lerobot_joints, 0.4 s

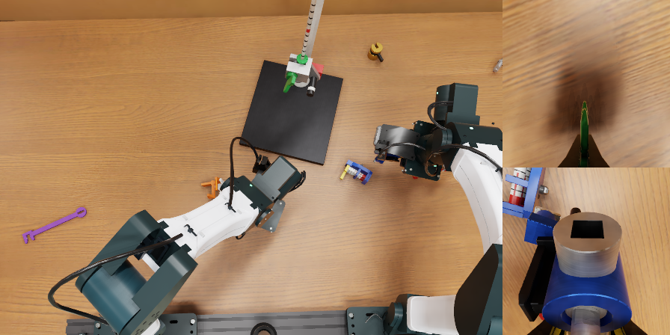R joints -8 90 61 -44 -3 -84, 331 -292 112, 29 0 -96, 92 -26 28, 28. L joints -46 103 55 -31 -6 -21, 244 18 24, 20 -8 -98, -40 -92 -1, 4. Camera 34 43 928, 32 -1 -95, -3 -100 0
{"right_j1.pos": -7.9, "right_j2.pos": 90.2, "right_j3.pos": 61.0, "right_j4.pos": -44.3, "right_j5.pos": -2.8, "right_j6.pos": -83.5, "right_grip.pos": 30, "left_j1.pos": -46.3, "left_j2.pos": 103.3, "left_j3.pos": 55.0, "left_j4.pos": -30.7, "left_j5.pos": -5.7, "left_j6.pos": -21.4, "left_grip.pos": 4}

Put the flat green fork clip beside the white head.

{"right_j1.pos": -7.9, "right_j2.pos": 90.2, "right_j3.pos": 61.0, "right_j4.pos": -44.3, "right_j5.pos": -2.8, "right_j6.pos": -83.5, "right_grip.pos": 0, "left_j1.pos": -46.8, "left_j2.pos": 103.8, "left_j3.pos": 55.5, "left_j4.pos": -29.9, "left_j5.pos": -6.4, "left_j6.pos": -22.0, "left_grip.pos": 0}
